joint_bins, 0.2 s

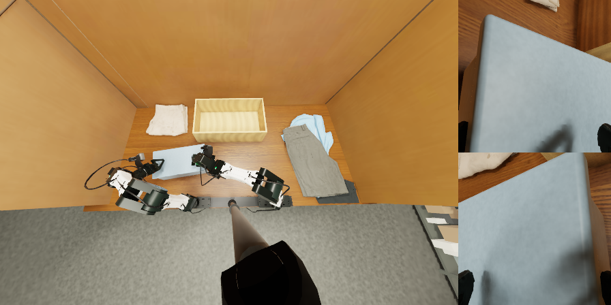R joints 64 114 78 -7 13 62, 269 210 116, 52 53 -67, 11 -82 -56, 94. L joints 66 100 68 -62 49 47, 234 465 125, 67 -35 -65, 13 -81 57, 94. Camera 29 30 890, 33 0 -94, -1 -100 0

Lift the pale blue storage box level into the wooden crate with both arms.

128 124 131 129 130 127 255 128 125 134 123 139 131 255
